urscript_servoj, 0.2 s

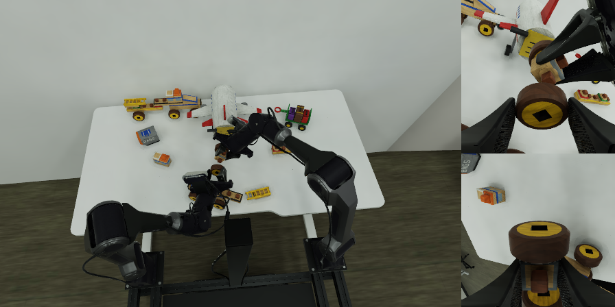R joints 32 111 -88 34 57 30, 331 21 175, 2 56 -83, -22 -80 -55, 31. L joints -72 91 -33 -73 -54 11, 265 44 169, 89 -29 -36, -11 -89 43, 51. Camera -145 19 1007, 50 -3 -87, -7 -100 -1
servoj([0.5544, 1.9363, -1.5392, 0.5956, 1.0023, 0.5216]) # right
rq_move(176) # right
servoj([-1.2611, 1.5964, -0.5734, -1.2701, -0.9347, 0.1852]) # left
rq_move(125) # left

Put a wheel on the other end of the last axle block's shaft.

rq_move(255) # right
servoj([-1.2477, 1.5889, -0.5947, -1.2640, -0.9364, 0.1900]) # left
rq_move(229) # left
